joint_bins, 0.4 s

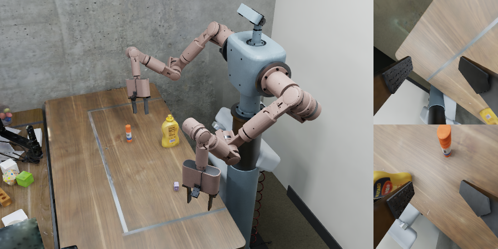R joints -58 68 101 -88 41 124 -33, 474 -369 144, 4 36 -93, 55 -78 -28, 82. L joints -129 -106 85 -103 25 137 -30, 433 427 177, 3 2 -100, 69 -72 1, 82. Camera 867 1477 1334, -28 -78 -56, -94 34 0

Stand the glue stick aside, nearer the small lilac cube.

117 131 152 162 147 100 46 254 128 128 128 128 128 128 128 254
